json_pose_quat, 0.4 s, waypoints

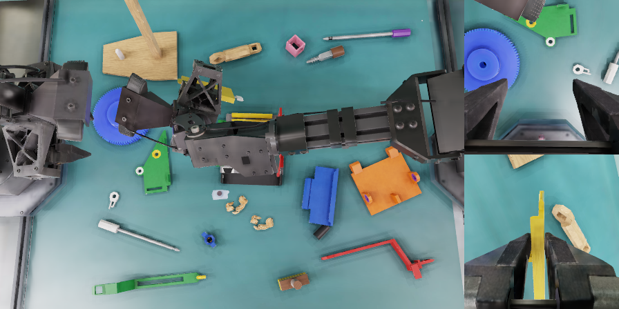R 115 92 120, 67 17 -72, 73 -34 59, 10. L 6 240 224, 0 -33 -95, -100 -1 0, 51. Camera -156 -7 792, 22 4 -97, 0 -100 -5
{"right": {"position": [0.115, 0.092, 0.120], "rotation": [0.141, 0.744, 0.556, 0.344], "gripper": 0.010}, "left": {"position": [0.006, 0.240, 0.224], "rotation": [0.117, 0.701, -0.694, 0.117], "gripper": 0.051}}

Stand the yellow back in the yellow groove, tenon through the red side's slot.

{"right": {"position": [0.115, 0.073, 0.120], "rotation": [0.097, 0.838, 0.433, 0.316], "gripper": 0.000}, "left": {"rotation": [0.121, 0.698, -0.696, 0.117], "gripper": 0.050}}
